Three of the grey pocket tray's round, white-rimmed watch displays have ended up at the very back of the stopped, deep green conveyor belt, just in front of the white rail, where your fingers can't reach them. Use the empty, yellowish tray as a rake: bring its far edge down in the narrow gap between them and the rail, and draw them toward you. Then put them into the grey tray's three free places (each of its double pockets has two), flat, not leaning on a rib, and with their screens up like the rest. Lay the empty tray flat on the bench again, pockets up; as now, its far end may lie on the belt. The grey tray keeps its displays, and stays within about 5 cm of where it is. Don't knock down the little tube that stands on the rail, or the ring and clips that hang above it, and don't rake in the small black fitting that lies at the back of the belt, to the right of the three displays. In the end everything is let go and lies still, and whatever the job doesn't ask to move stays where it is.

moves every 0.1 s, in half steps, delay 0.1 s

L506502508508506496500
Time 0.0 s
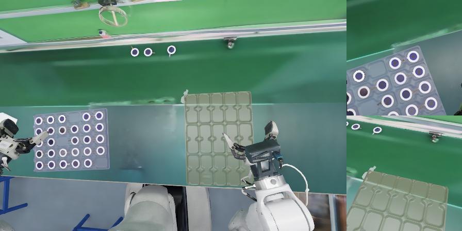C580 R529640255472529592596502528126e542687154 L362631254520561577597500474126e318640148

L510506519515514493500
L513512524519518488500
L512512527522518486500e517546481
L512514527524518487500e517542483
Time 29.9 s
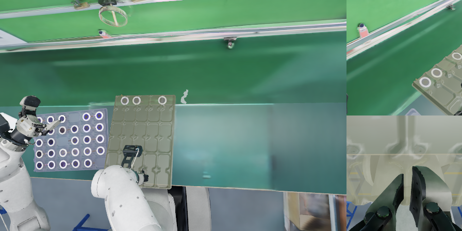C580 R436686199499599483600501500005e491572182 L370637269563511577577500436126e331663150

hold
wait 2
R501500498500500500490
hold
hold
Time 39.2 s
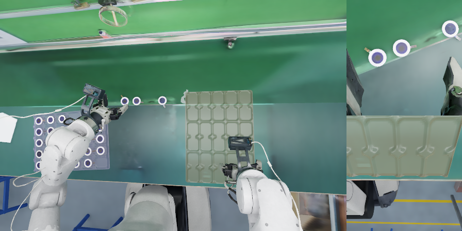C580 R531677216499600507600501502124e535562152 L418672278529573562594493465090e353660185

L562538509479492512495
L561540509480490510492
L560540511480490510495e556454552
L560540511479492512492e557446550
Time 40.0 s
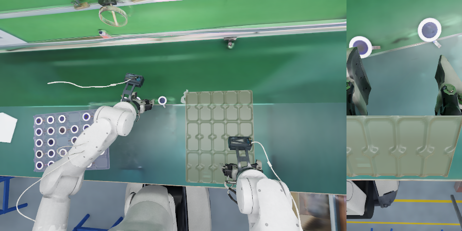C580 R531677216499600507600501502124e535562152 L442688282510591540598498479073e378646203

L524524504494496504495e530470513
L517526512497496508495
L528530506494498504500
L521520501
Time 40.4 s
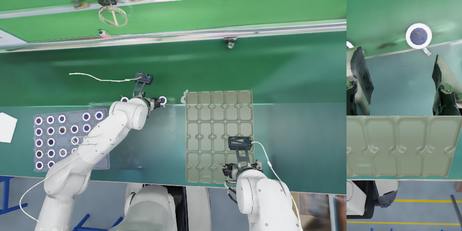C580 R531677216499600507600501502124e535562152 L448694283506593535598500482067e387642205

L514514503
L512516502e513486505
L513516500e513484505
L504512506
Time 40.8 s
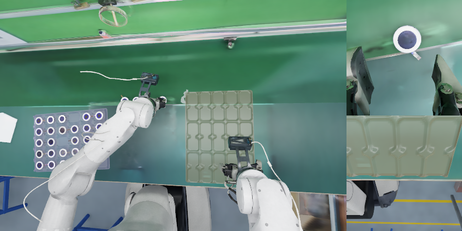C580 R531677216499600507600501502124e535562152 L452697283507594534598500482067e391641206

L507510505499498502500
L510510501
L510510501
L508510501
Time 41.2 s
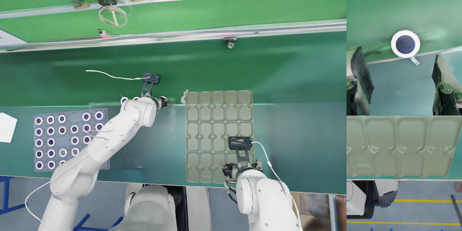C580 R531677216499600507600501502124e535562152 L453699284505594534598501483067e394640206

L504506499
hold
hold
hold
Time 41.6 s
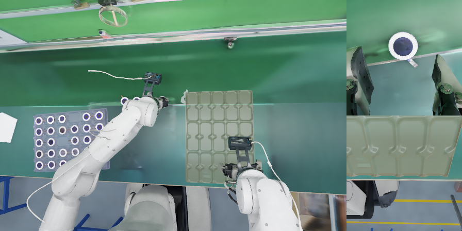C580 R531677216499600507600501502124e535562152 L454700284505594534598501483067e395640205

L500522500
L500536500
L499536497
L499528497
L501524498
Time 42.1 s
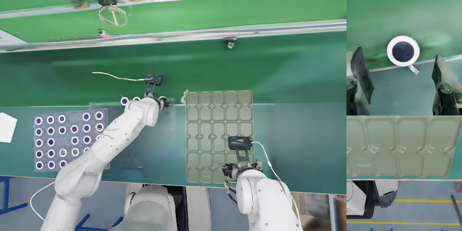C580 R531677216499600507600501502124e535562152 L454705284505594534598501483067e396642205

L501524498
L500520500
L498514499
L501512498
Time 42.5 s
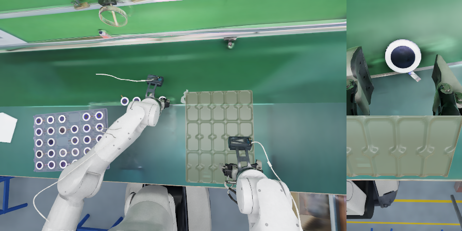C580 R531677216499600507600501502124e535562152 L454709284505594534598501483067e397644204

L501512498
L501516498
L500512500
L500506500e501492503
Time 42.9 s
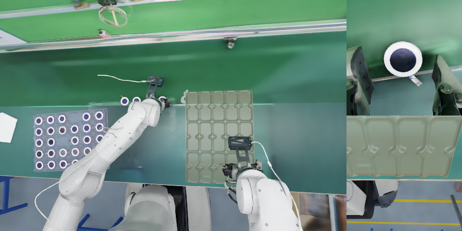C580 R531677216499600507600501502124e535562152 L454711284505594534598501482067e398645204

L499504497
L494504500
L494504500
L494504500
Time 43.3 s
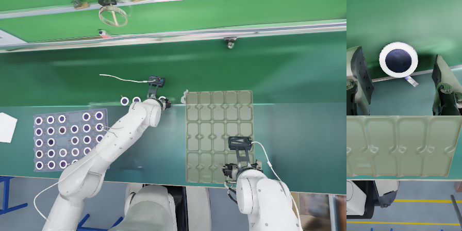C580 R531677216499600507600501502124e535562152 L455711284506594534598500482067e398644204

L494504500
L496504501
L496504501
L496502501
L496502499
L496504499
L496504499
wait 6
L498506499
L498508499
L498508499
L498508499
L499508497
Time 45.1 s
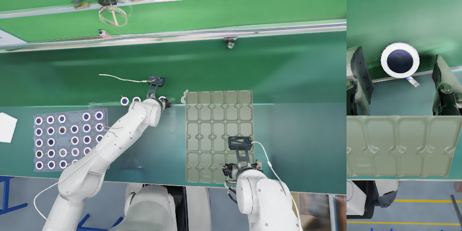C580 R531677216499600507600501502124e535562152 L454711284506594534598500482067e398644204

L499508497
L497508497
L497508497
L499508497
L499508497
L497508497
L497508497
L499508497
L499508497
L497508497
L497502497497500501492
L499498497497500501492
L498498499498500499462
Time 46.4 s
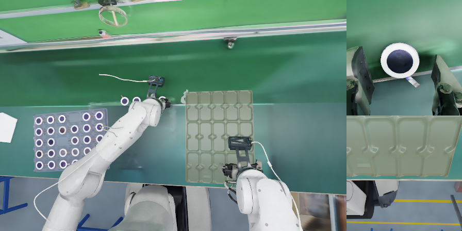C580 R531677216499600507600501502124e535562152 L454711284506594534598500482064e398644204

L498500499500500500466
L500496500500500500478
L500496500500500500493
L500498500500500500493
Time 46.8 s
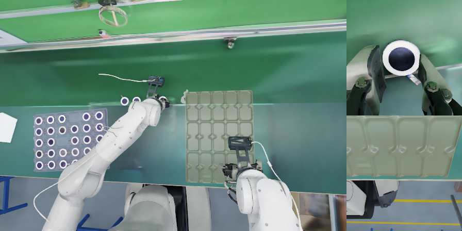C580 R531677216499600507600501502124e535562152 L454711284506594533598500482036e398643204

L502498501502500501493
hold
hold
hold
